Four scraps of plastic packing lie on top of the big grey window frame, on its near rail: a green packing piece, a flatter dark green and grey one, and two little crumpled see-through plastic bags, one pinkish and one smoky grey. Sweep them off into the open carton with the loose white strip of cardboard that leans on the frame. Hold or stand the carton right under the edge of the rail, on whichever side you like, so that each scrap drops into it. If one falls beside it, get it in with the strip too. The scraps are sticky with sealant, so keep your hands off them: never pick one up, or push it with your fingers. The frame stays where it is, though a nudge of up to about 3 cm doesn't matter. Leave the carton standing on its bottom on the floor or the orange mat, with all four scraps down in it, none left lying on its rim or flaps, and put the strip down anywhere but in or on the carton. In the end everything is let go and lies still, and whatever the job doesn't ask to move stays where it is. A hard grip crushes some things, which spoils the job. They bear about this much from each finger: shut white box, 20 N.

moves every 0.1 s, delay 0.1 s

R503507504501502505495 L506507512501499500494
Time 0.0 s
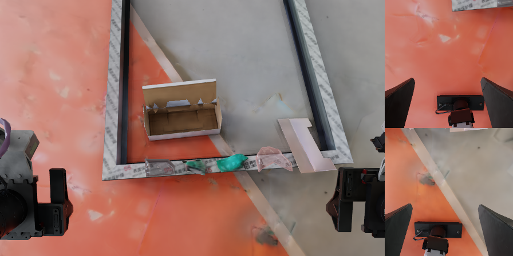C568 R571626268492587549600506505087 L434626259499585552600503497087

R507514507503505509495 L512514523502499500494
R507517510504506513500 L517519530502498500500
R505514508506507515494 L518521531501496499493
R502510507508507517494 L518522532501495499493
R501509506508507517500 L517521532502495499500
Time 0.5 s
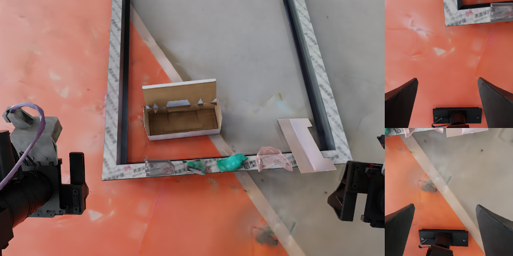C568 R576636272487585551598518496078 L440633270500583555600503497075

R500508507508506518494 L518521532502495500493
R500507508508506518494 L518521532502495500493
R500507508508506518500 L518521531502495500500
R500507509508506518494 L517522531502494500494
R500507509508507518494 L517522532502494500494
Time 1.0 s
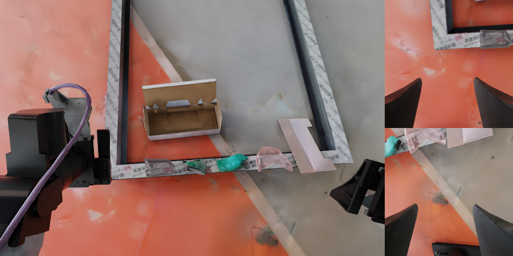C568 R581644276477578558592537487070 L448642284498581558600503500066

R500507509508507518500 L517522532502495500500
R501508509508507518494 L517522532502495500493
R501508509508507518495 L518522532502495500493
R501508509507506519500 L518522532502495500500
R501509509506506519494 L518520534502496500493
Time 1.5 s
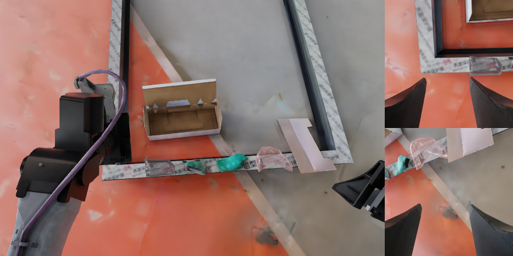C568 R585650279471568568582554481062 L455653297496580560600502504057

R502511511506506520494 L518517536504496500493
R502513510505506520500 L518512538506496500500
R503513509505507520494 L517510539506496500494
R503512510505507520494 L515511540505496500494
R503512509505507520500 L513513540504496499500
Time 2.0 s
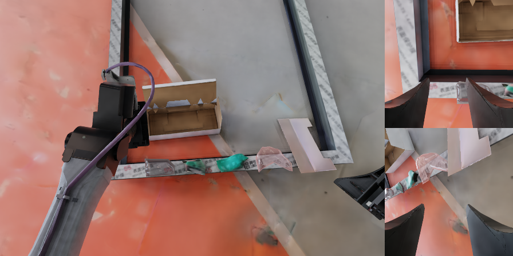C568 R589657283467556576569570478052 L462664310494579561600503507045

R503513508504506520494 L508516537502497499500
R502511507504506520494 L505515534501498499500
R502508506504505518500 L503512531500498499500
R501506504503504516500 L501508526
R500503503502502513500 L500504520
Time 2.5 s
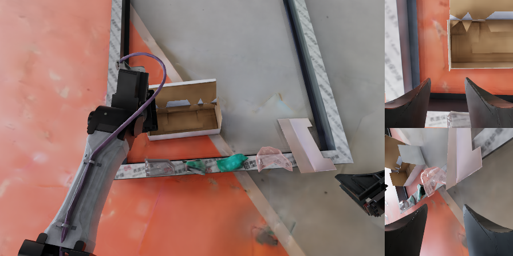C568 R593664287465546582553582477047 L464673321493581558600503508044

R501503503502502512494 L501499513
R502504504503503511494 L500494509
R502505503503503511500 L500492508
R501505502502503511500 L500493508
R502504502502502510500 L500493508
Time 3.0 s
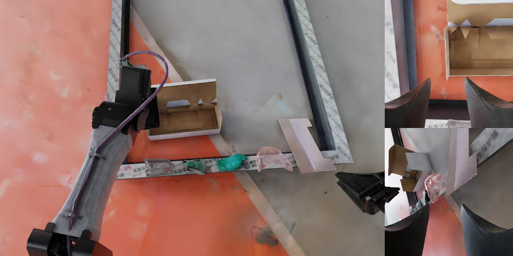C568 R594668289465540585544587477041 L465675322493581558600503508044

R502503502502502510500 L500493508
R502504502502502510500 L500495505
R501503501501501509500 L499499502
R500500499501500507500
R500498499501500504500
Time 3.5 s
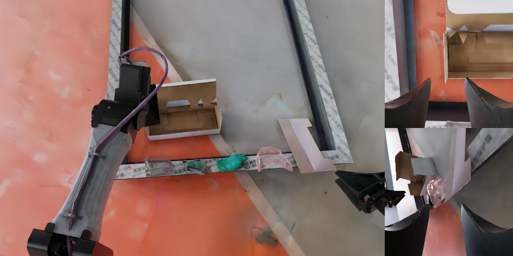C568 R595670290465537586536590476041 L465673324493580559600502509044

R500496499502499503500
R501497499502499502500
R501497499
R500498499
hold
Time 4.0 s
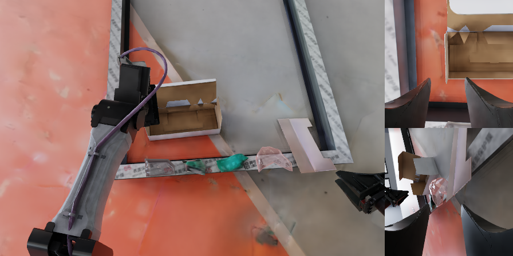C568 R596670290464535587535591477041 L465673324493580559600502509044

hold
hold
hold
hold
R499506502497503506500 L500514503499500500491
R498512504495506512500 L499528505500500500491
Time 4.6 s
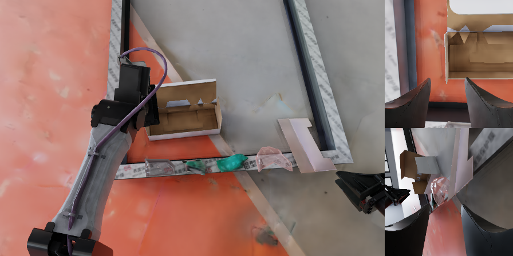C568 R596669290464534587534592479041 L465673325493580560600502509041

R495517505492508517495 L498542505499500500490
R493518505489509520495 L497553498495500501495
R492516507489509520495 L497552494494500501500
R493516508489510520500 L498545493494501501500
R491514513492507514500 L498534491495501501500
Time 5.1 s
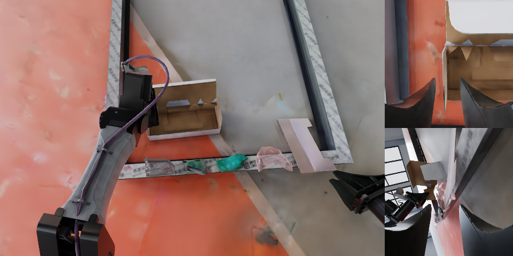C568 R596677291466533588510594469035 L464687329493579561599501510031

R488513517493504509500 L499527492496501501500
R489510518495503504500 L499524492496501501500
R493506514497502501500 L499521492496501501500
R495505513498502500500 L499521491496501501500
R496504513 L499520491496501501500
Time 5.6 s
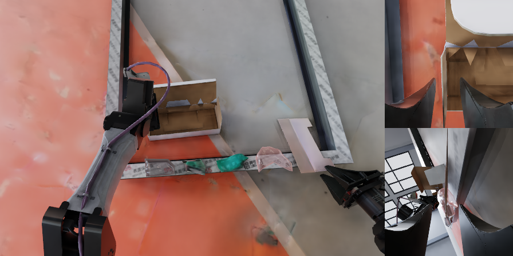C568 R593681295466533588501594465035 L464692329493579562599501510031

R495505513 L499520491496501501500
R495504514 L499520492496500501500
R496503515 L499520491496500501500
R496502515499501497500 L498520491496501501500
R498500514499501497500 L499518491496501501500
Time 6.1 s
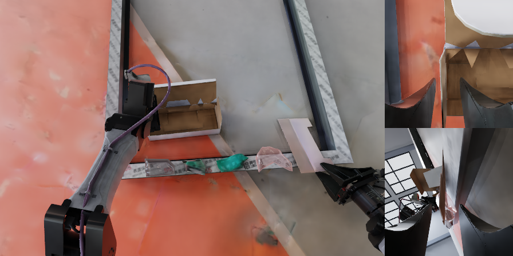C568 R591684297465534587499593463035 L465694329493579561599501510031

R500498512500502497500 L499516491496501501500
R502496512501502496500 L499515491497501501500
R502496511501501496500 L499514491497501501500
R501496510501501497500 L499513491496501501500
R501496510501500497500 L499511492496500501500
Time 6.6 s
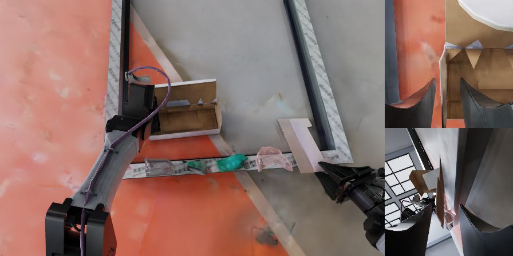C568 R591684298466535587499593462035 L464696328493579561599501510031

R501496509501500497500 L499509493497500501500
R502496507501501497500 L499508494
R501498503 L500506495
L500502498
R501498500
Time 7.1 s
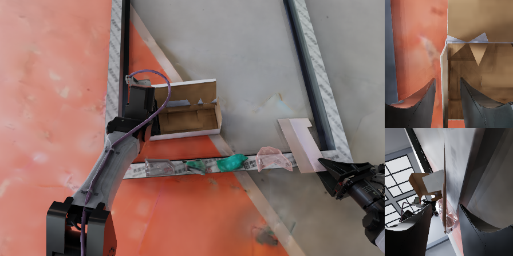C568 R591684300467536587501593462035 L464698327493580559599502510031

R500498500
R500498500
R500498500
R500498500
R500498500
R500498500
R500498500
R500498500
R500498500501499500465 L500499500500501500474
R500498500501499500465 L501500500500501500474
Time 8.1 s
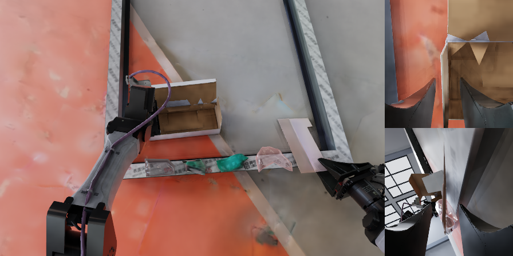C568 R591684300467536587501593462017 L464698327493580559600502510018

R500498500501499500484 L501499501500500500487
L500499501
hold
hold
hold
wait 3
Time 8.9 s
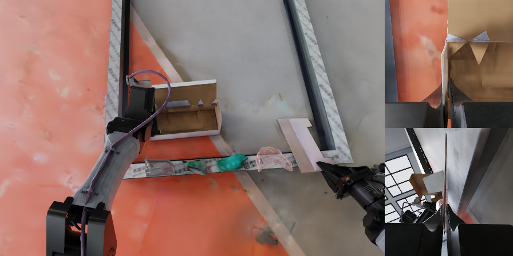C568 R591683301467535587502593463002 L464698326493581559600502509002

hold
L501499502
L501499502
L500499502
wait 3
R502486499498500500499 L500495501502500500500
R504471498497499500499 L500490501
R505456498498499499499 L500486501504500500500
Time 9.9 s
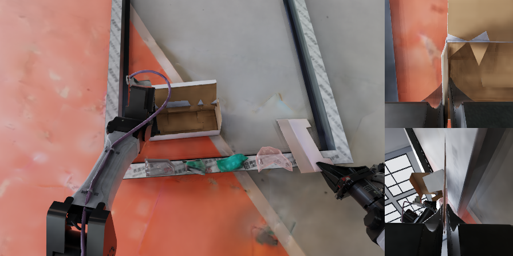C568 R590681300465539585499591458002 L464698326493581558600502509002

R505464500502499497499 L500486501504500500500
R508461500503499496499 L500482501504500501500
R509460497 L499479500505500501500
R510453497500499498499 L498474500506500501500
R509460499503500497499 L498474500506500501500
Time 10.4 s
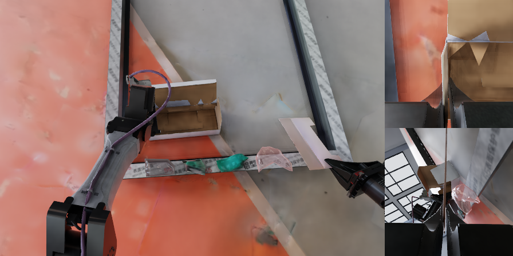C568 R591668299462543582499589454002 L464698327493580559600502509002

R506460497503499496499 L498470499506500501500
R503460492500499498499 L497465499507499501500
R503454491500498498499 L497460500509499501500
R494457486503498496499 L493459496510500501500
R484465479503497495499 L491459492512500502500
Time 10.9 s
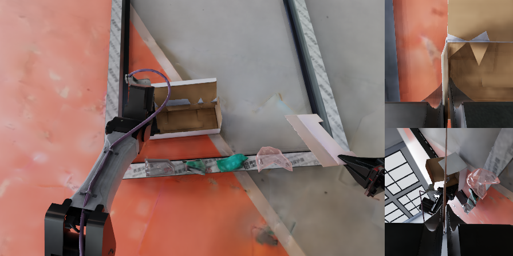C568 R591655298460545580499587451002 L464696327493579561600501509002

R476475473501497497499 L489462488512501502500
R470484471500497498499 L485469484511502502500
R467494469498497499499 L481476480511502502500
R462502467495496500499 L477482477510502502500
R474507478496497500499 L482483482507502501500
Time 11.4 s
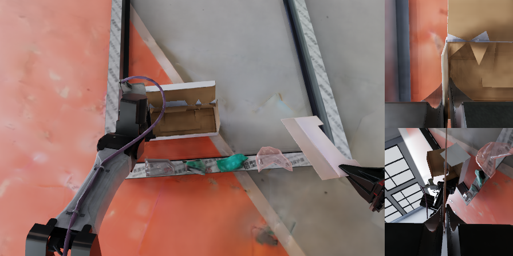C568 R582643288459544580504588453002 L461691323494571570600501508002

R475507478496498500499 L484483483507502501500
R472508474495498500499 L486482483510503501500
R465507469494498500499 L483483478511504501500
R476506478496499499499 L486482483508503501500
R477507478495500500499 L491482489505502500500
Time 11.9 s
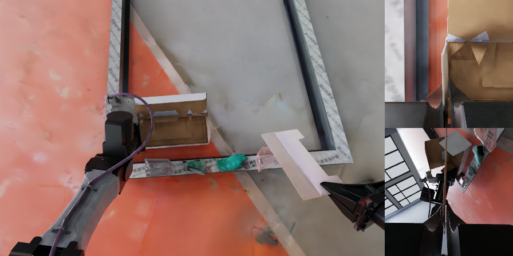C568 R570641278455545577508588453002 L454693316494566575600501507002

R474510475493500501499 L497482496504502500500
R469510471492500501499 L498481497505502500500
R478508479494500500499 L497481497505501500500
R482510483493501501499 L497481497505501500500
R485513485492501501499 L497482498504501500500
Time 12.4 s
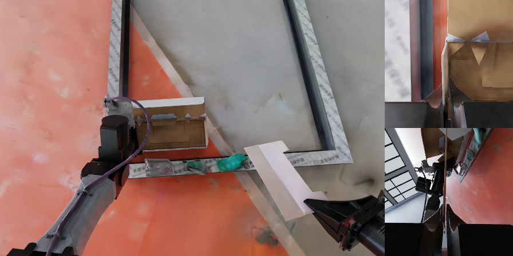C568 R559639270453546575511588453002 L453692314495564576600501505002

R484513484492501501499 L498488500503500500500
R487511486494502500499 L499496499
R489512488494502501499 L500502498
R492513490493502501499 L500503498
R493514491493502501499
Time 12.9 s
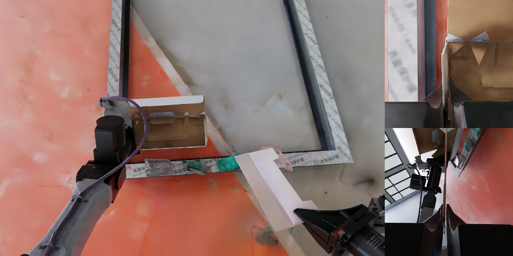C568 R554638265452547574512587452002 L453688315496562578600501505002

R493514491493502501499
R493513491494502501499
R493513491494502501499
R495514494494502501499
R498514496493502501499
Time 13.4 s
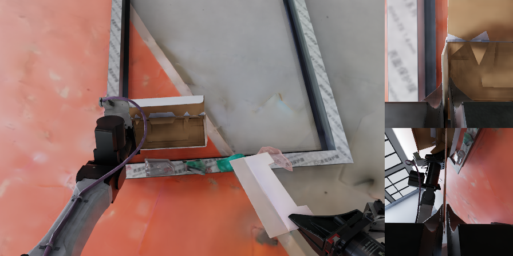C568 R551638263451547573512587452002 L453688315496562578600501505002

R499515497493503501499
R500514498494502500499
R500514498494502500499
R500514498495502500499
R500512498495502500499
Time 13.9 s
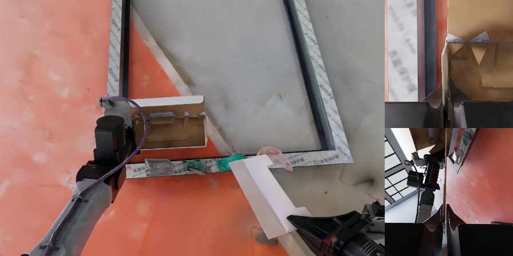C568 R551640262452550572511585449002 L453688315496562578600501505002

R500507499497501500499
R500502499
hold
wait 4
R486501494498499500499 L501502498
R472502488496499500499 L501504497
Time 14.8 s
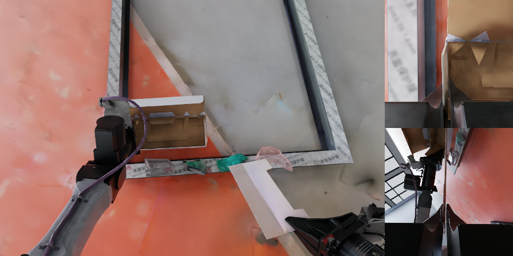C568 R550642261452552570512583446002 L453689314496562578600501505002

R465502485495500500499 L501505495
R466501487494502499499 L501503496
R468503490493504499499 L502502496
R469504492492505499499 L502500496
R470505494493507498499 L502500496
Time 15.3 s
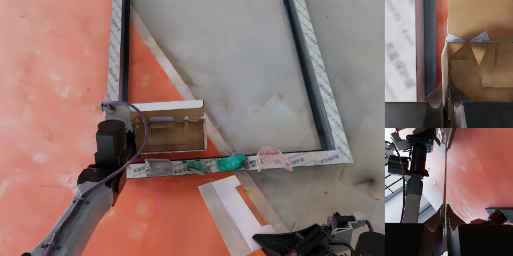C568 R532642253446557562517580442002 L453692312496563577600501505002

R469505496494507498499 L502499496
R470506497494508498499 L502500496
R471510501495509499499 L502500496
R469514506496510499499 L501500496502499500500
R469518508496510499499 L501500496
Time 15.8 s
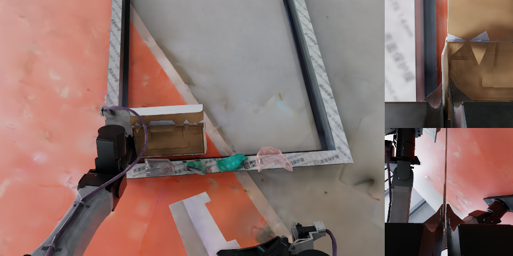C568 R514645247445562556521575438002 L452694310496563577600501505002

R471519512497510499499 L502499498
R475519515498510499499 L502497500
R480514515499509499499 L502496501
R484512514500508499499 L502496501
R490509512500506499499 L502496501
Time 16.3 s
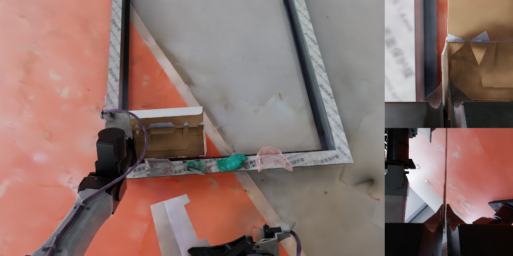C568 R502652248448564556519573434002 L452694309496563578600501505002

R495506514501506499499 L502496501
R497503516501505499499 L502496501
R496502517501505499499 L502497501
R497500517501504499499 L501499500
R497496518502504500499
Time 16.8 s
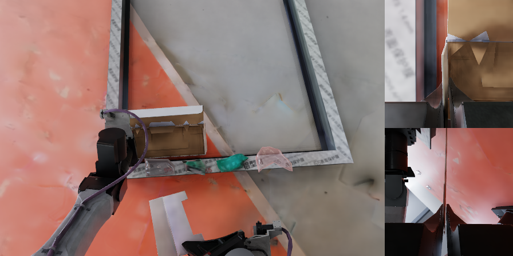C568 R500655251451566557518572433002 L453693309495562578600501506002

R496492518503504501499
R496490519503504502499
R497488518503504502499
R498487516504504502499
R498485515504504502499
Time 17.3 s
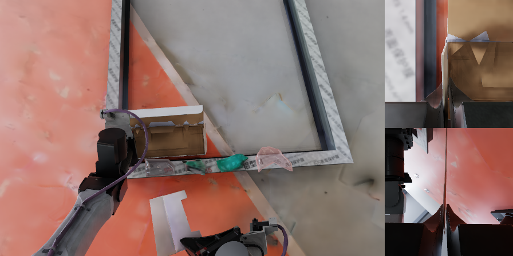C568 R499657252452568556519570431002 L453693309495562578600501506002

R499484515504504503499
R498484515504504503499
R498485514504504502499
R499488512503503502499
R500493508502502501499
R501497504
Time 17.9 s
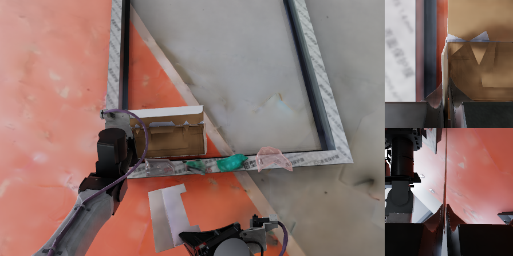C568 R499654255452565559515573433002 L453693309495562578600501506002

hold
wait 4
R498499506500501499499 L501503499
R497498512501502499499 L501505497
R495498516501503499499 L502505497
R496499517500503499499 L501504497
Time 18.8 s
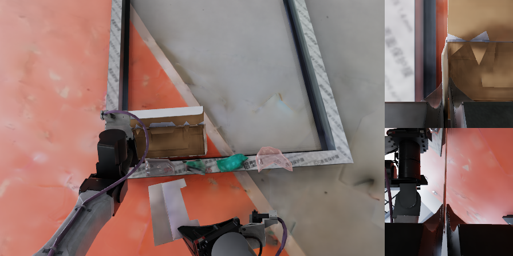C568 R498653259454564561514573433002 L453695309495562578600501506002

R495500519500503499499
R495500521
R496501521
R497501521
R496499521
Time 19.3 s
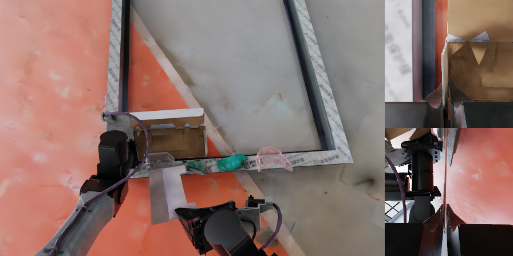C568 R497653268458564564511573433002 L453695308495562578600501506002

R494498520
R493497521500496500499
R493497522500496500499
R493495523499496501499
R493494524499495501499
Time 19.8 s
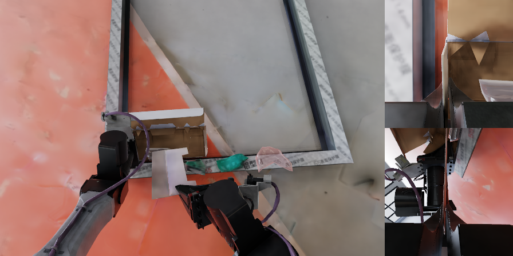C568 R496651281460564566509574433002 L453695308495562578600501506002

R498487502499492500499
R503481480499490500499
R504478469499489500499
R506471462502490502499
R507470457503490503499
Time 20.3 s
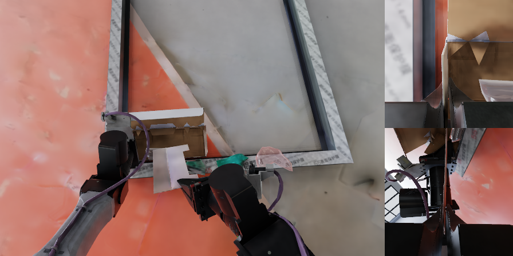C568 R498646280458566562514572432002 L453695308495562578600501506002

R506478457502491503499
R506492453501493501499
R506507450498494500499
R505515449496495498499
R504514464496497499499
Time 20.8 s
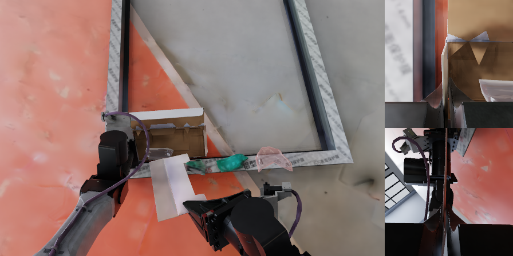C568 R501637267452561563515576437002 L453695308495562578600501506002

R504514471497498498499
R505517473497499498499
R506517472497499498499
R506515475497499498499
R505514478497499497499
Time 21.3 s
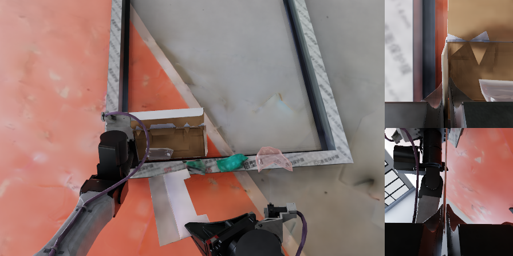C568 R503637258450560563514577438002 L453695308495562578600501506002

R504516480497499497499
R504517481497499497499
R505517481496499497499
R505516481496498497499
R504516484497498498499
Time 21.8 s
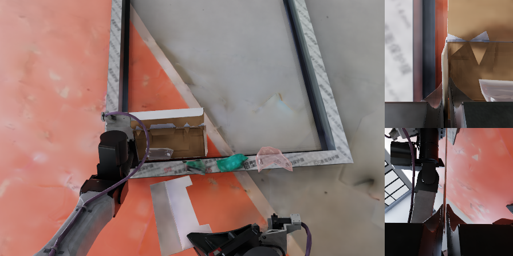C568 R503637254451560563514577437002 L453695308495562578600501506002

R502516486497498498499
R502517488497498497499
R501516489497498497499
R501516490497498497499
R501516490497498497499
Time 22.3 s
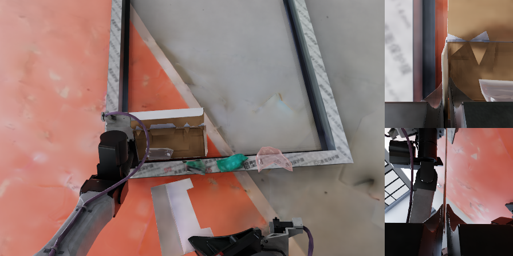C568 R504637252451560563514577437002 L453695308495562578600501506002

R501512492497499498499
R501507495
R501503497
hold
hold
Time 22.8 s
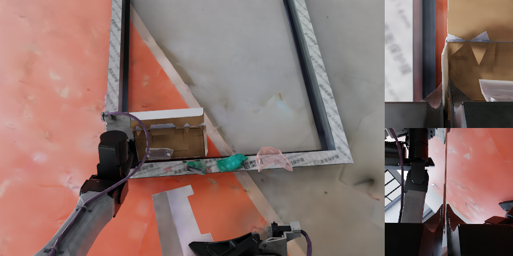C568 R504640250451563560516575436002 L453695308495562578600501506002

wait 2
R515501503500496499499 L500498500
R529501505500491499499 L500496499501500500500
R533500505501488500499 L500495499
R531499500501482500499 L500496499
R530499497501478501499 L500497500
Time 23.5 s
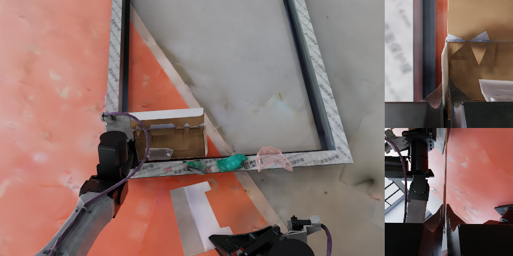C568 R517642254453566558519572434002 L453694308495561579600501506002

R526496497502478502499
R524491499504476503499
R526486502506475504499
R525481506509477505499
R524485511512476505499
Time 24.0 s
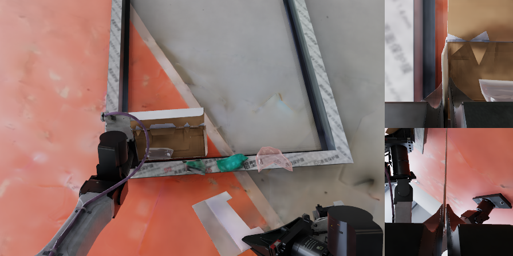C568 R531647254446572544529565430002 L453694308495561579600501506002

R522489514512477505499
R516491514512481504499
R504494515513487504499
R495495516512491504499
R492498517509495504499
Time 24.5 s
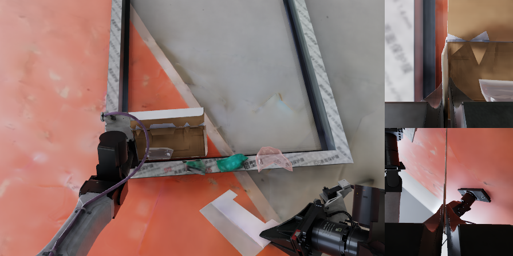C568 R538648258437568537541570441002 L453694308495561579600501506002

R493500511504497504499
R492503507501497505499
R492505507499498505499
R492505508499499505499
R491505507499499505499
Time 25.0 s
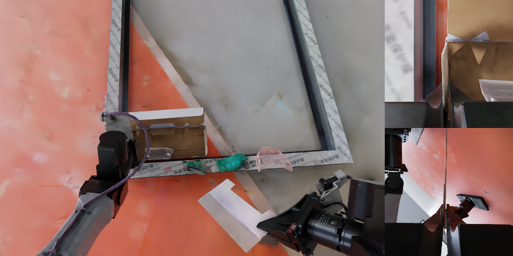C568 R536650261436567538542572445002 L453694308495561579600501506002

R492504507499499504499
R492505507499499504499
R494504507499499504499
R495503505499499503499
R496501504499499503499
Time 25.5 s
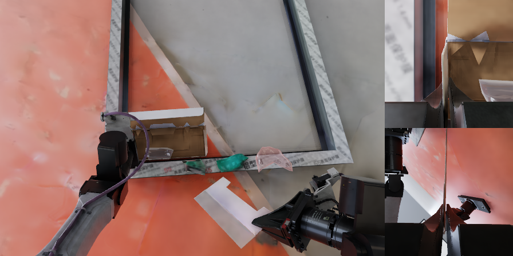C568 R535652263436566538541572444002 L453694308495561579600501506002

R497500504500499503499
R498500504500499503499
R498500504500499503499
R498500502500499503499
R498498501
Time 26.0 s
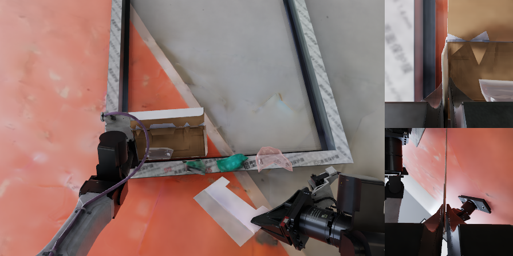C568 R534653263435566538541572444002 L453694308495561579600501506002

R498498500
hold
hold
hold
hold
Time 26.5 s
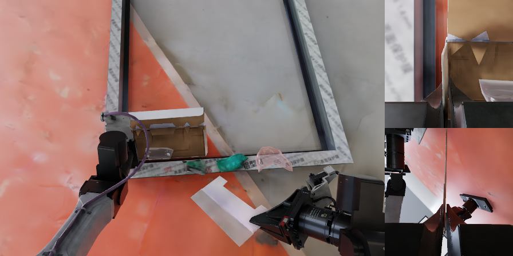C568 R534652263434565537540573445002 L453694308495561579600501506002

hold
R496504506
R491507512
R489510513
R488513512
R489512512
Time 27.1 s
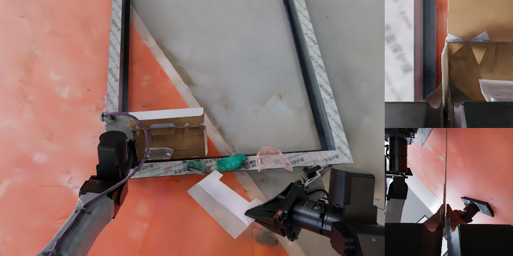C568 R531654268432563538539575447002 L453694308495561579600501506002

R489511513497501499499
R489509515498502498499
R488506517498503498499
R486502517498505497499
R485500519498506497499
